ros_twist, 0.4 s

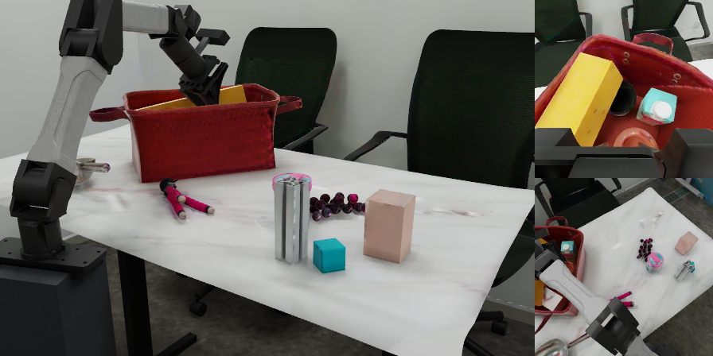R 550 -84 143, 58 -34 -74, -51 -86 0, 45. Camera -736 -593 432, 91 26 -32, 27 -96 -1

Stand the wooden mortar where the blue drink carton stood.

twist: {linear: {x: -0.002, y: 0.002, z: -0.041}, angular: {x: 0.01, y: 0.04, z: 0.04}}
gripper: {position: 0.046}
